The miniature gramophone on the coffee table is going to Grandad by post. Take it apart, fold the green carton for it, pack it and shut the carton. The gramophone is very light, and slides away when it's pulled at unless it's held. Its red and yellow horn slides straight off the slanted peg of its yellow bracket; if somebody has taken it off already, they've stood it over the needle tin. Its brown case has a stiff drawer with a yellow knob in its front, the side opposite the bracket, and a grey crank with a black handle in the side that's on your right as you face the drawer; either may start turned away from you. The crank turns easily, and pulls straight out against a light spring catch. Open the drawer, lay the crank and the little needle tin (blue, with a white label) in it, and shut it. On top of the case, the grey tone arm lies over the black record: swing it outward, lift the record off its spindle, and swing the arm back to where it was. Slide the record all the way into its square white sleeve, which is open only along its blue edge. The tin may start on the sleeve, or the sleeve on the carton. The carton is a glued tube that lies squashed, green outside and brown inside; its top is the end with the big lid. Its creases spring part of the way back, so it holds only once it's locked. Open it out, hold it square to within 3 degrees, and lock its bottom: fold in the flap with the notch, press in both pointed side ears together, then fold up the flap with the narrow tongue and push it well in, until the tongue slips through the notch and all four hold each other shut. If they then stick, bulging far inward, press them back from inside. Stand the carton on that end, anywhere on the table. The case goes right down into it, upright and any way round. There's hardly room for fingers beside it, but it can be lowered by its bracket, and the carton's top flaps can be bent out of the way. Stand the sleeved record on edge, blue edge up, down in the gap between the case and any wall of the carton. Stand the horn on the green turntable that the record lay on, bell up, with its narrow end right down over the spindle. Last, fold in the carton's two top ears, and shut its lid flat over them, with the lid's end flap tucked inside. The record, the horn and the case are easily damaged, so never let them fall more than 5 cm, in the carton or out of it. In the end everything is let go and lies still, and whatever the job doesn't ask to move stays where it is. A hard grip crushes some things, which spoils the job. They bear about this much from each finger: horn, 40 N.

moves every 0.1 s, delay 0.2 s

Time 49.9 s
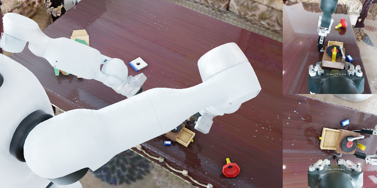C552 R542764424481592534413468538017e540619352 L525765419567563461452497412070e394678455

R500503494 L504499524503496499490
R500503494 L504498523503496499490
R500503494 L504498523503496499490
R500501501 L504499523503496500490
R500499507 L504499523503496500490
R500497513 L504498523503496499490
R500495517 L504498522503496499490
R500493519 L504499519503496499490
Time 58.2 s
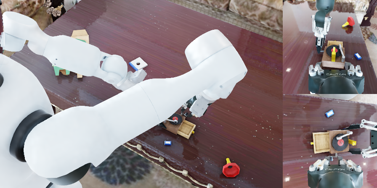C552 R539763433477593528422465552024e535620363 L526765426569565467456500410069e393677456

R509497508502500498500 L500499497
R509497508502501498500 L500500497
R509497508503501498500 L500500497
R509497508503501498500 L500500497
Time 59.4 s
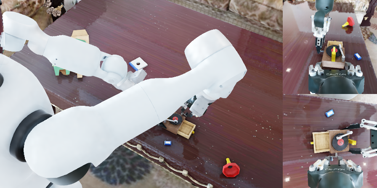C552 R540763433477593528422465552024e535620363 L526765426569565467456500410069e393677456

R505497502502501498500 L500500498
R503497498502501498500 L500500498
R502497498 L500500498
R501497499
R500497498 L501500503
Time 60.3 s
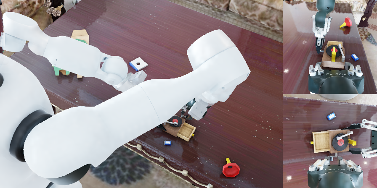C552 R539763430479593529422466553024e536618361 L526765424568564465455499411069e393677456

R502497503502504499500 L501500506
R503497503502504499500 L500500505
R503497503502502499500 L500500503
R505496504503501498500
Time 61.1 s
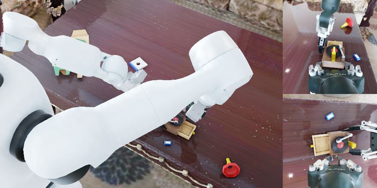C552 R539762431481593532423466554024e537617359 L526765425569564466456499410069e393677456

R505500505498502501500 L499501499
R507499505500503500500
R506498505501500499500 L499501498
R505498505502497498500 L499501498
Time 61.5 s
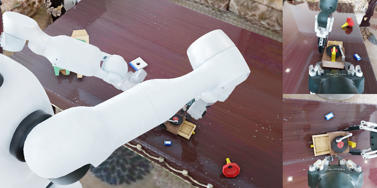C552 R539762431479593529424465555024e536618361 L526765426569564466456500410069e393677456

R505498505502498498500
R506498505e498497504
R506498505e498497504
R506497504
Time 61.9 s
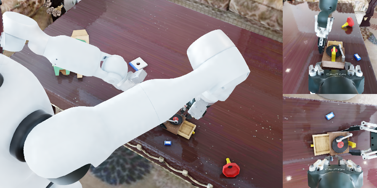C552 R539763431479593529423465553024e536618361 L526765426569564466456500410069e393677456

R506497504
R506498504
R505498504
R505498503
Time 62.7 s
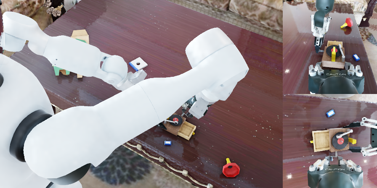C552 R541762432480593531423466553024e535618362 L526765425569564465455499410069e393677456

L500501502
R502500504 L500501502
R505500508 L500500502
R507500511
R508500512
R514494498
R517489484
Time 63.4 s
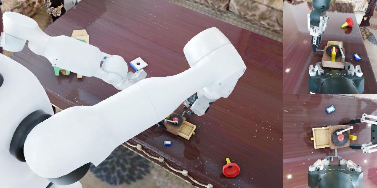C552 R543762435480593530423466553024e535619363 L526765425568564466456499410069e393677456

R510489475499500500500
R495493475498499500500
R489497481
R490499485
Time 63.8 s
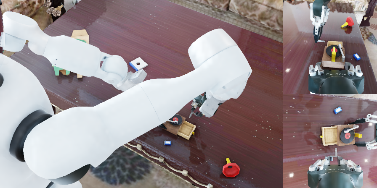C552 R548758430481593530422467553024e536616359 L526765425568565466456499410069e393677456

R490500486498499500500e498491500
R489501487e497492502
R490500492
R492501492
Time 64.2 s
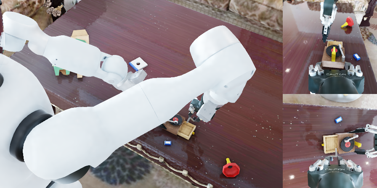C552 R545757424481594528422468553024e536612357 L526765425568564466456499410069e393677456

R493500492499500500500
R493500492
R492500493499499501500
R494501493
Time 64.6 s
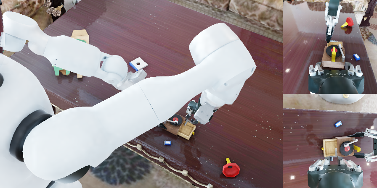C552 R543757421481594527421469553024e536611356 L526765425568564466456499410069e393677456

R496501496
R497501498
R498501498
R498501498
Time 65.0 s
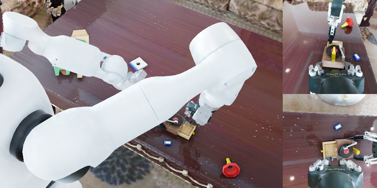C552 R541757420480594526421469553024e536610356 L526765425568564466456499410069e393677456

R498500499
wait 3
R499506500500499500500
R499510500
R499511500499498499500
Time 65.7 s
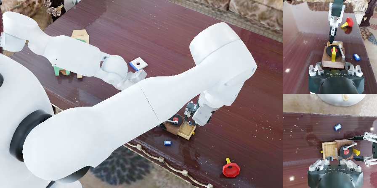C552 R541757419480594526421469553024e536610356 L526765425568564466456499410069e393677456

R500509502
R500505503
R501506501
R501507502
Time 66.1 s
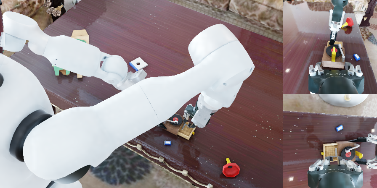C552 R541761419480595525420470551024e536613358 L526765425568564466456499410069e393677456

R500508501
R500506502
R500503502501500500514
R500501502501500500505
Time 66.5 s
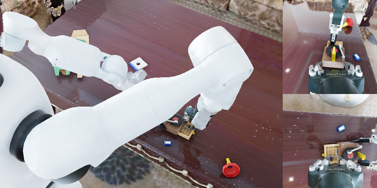C552 R541764419480595525420470552024e536614359 L526765425568564466456499410069e393677456

hold
hold
hold
hold
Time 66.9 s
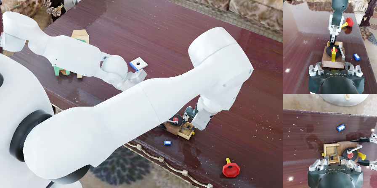C552 R541764419480595526420469551030e536614358 L526765425568564466456499410069e393677456

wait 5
R503487497
R506473493
R498470490496494497510
R486475488492488495510
R477481489491485495507
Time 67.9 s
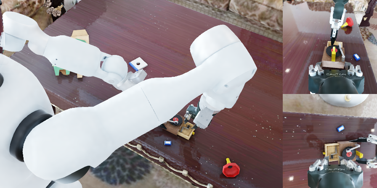C552 R542758417481595524419471551030e535610357 L526765425568564466456499410069e393677456

R480485487491486494500
R480491486491486494500
R480495487491486494500
R481501487492487495500e476490527
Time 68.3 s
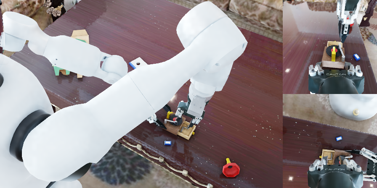C552 R534752412485599508408483536038e529601362 L526765425568564466456499410069e393677456

R483503489493488496500e478493526
R489503490494491496500
R492504492495494497500
R492506493496495498500
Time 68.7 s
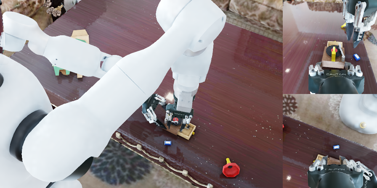C552 R527752408492600495402493520038e521598371 L526765425568564466456499410069e393677456

R493506494497496498500
R494504495497496498500
R494503496497496499500
R494504496498496499500e502505501
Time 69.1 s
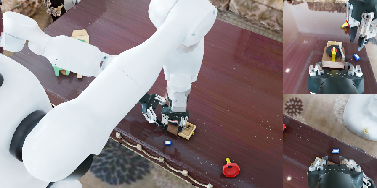C552 R525754406496599490401498514038e518599375 L526765425568564466456499410069e393677456

R494504496498497499500e504505500
R494502496
R497500499
R499500499
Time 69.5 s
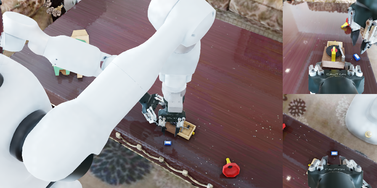C552 R523756405498599487400500509038e518600377 L526765425568564466456499410069e393677456

hold
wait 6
R500507499
R500513498
R499516497
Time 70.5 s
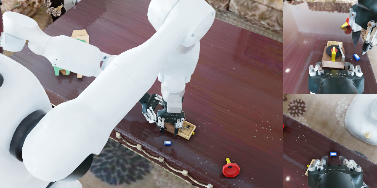C552 R522757404498599486400500509038e518601377 L526765425568564466456499410069e393677456

R500513499
R501510499e507511498
R501508500e508510496
R500508500
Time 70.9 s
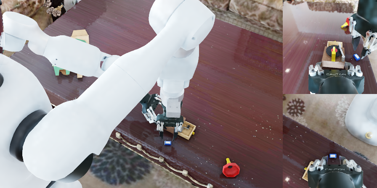C552 R522762403498599486400500509038e519604378 L526765425568564466456499410069e393677456

R500508500
R501508500
R501507500
R501504501500500499494
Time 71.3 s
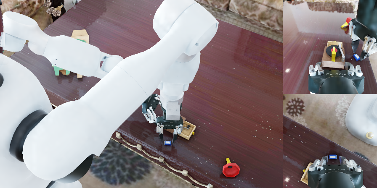C552 R522765403498599486400499509038e521607378 L526765425568564466456499410069e393677456

R501501501500500499494
R500501501500500500488e504502497
R501501501500500500488e504502496
R501501501500500500488
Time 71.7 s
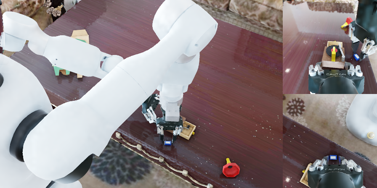C552 R522766403499599486400500509034e521608378 L526765425568564466456499410069e393677456

R501500501500500500488
R500500500500500500488
R500500500500500500494
R500500500500500500494
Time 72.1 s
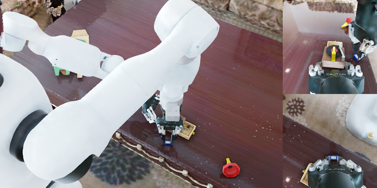C552 R522766403499599486400500509024e522609378 L526765425568564466456499410069e393677456

R500500499500500500494
R500500500500500500504
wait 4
R505489498500503500500
R509478497500505500500
R517479496501512500500
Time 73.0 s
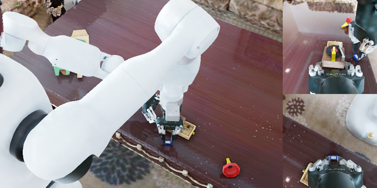C552 R522766403499599486400500509023e522608377 L526765425568564466456499410069e393677456

R519487494500518500500
R524491491500519499500
R526490495501519499500
R526491495500520499500
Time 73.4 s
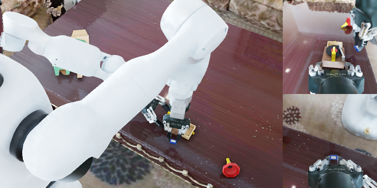C552 R527759400495599486404499528023e524604372 L526765425568564466456499410069e393677456

R525492496500519499500e500494496
R524492497500519499500e499494498
R523492497500519499500
R519494499501519499500
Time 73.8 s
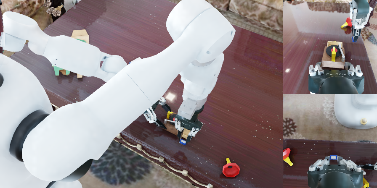C552 R536756398492599488416500555023e526602368 L526765425568564466456499410069e393677456

R517495500500519499500
R515496501500519499500
R514496502500519499500
R512497501500519499500
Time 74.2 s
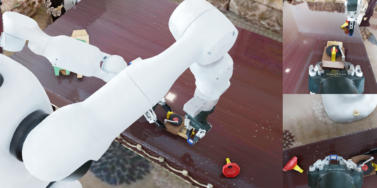C552 R542754397489599490435500576023e527602366 L526765425568564466456499410069e393677456

R512497503501519499500e510503486
R510498503500519499500e512504483
R507498507501519500500
R505499508501519500500
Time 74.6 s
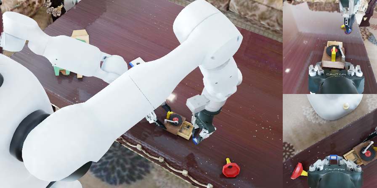C552 R546753397487599493459501591023e529602363 L526765425568564466456499410069e393677456

R506500505500519499500
R504501505500519499500e507505491
R502502506500519500500e508506489
R499503510500519501500
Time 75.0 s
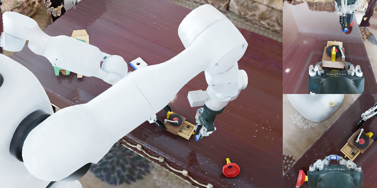C552 R547753400487599498486500599023e531603361 L526765425568564466456499410069e393677456

R498503512500519500500
R496504513500519499500
R493505513500518500500
R490505512500516500500
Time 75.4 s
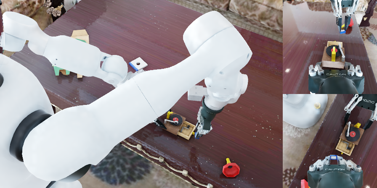C552 R547754404486599502516500599023e533605359 L526765425568564466456499410069e393677456

R492504510500514500500
R492504509500511500500e504506497
R496503505500506500500e504505496
R495502504500505501500
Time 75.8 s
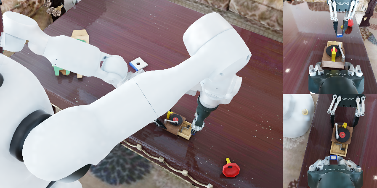C552 R544756409488599505538500593023e533607359 L526765425568564466456499410069e393677456

R496502505500507500500
R496502506500508500500
R495502506500508500500
R496503506500507500500
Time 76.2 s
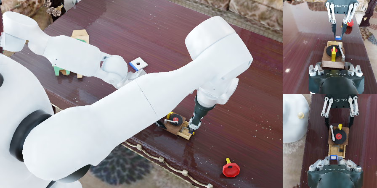C552 R543757411488599506547500588023e534608359 L526765425568564466456499410069e393677456

R497502503500504500500
hold
hold
hold
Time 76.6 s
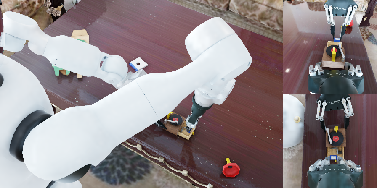C552 R542758413489599507554500584023e534609359 L526765425568564466456499410069e393677456

hold
R499505501
R499509501
R500510501
R501508502
R501507502
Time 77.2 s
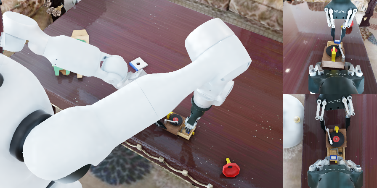C552 R541760413489599507554501584023e534611360 L526765425568564466456499410069e393677456

R501507501
R501507501
R501506501
R500503501501500500514
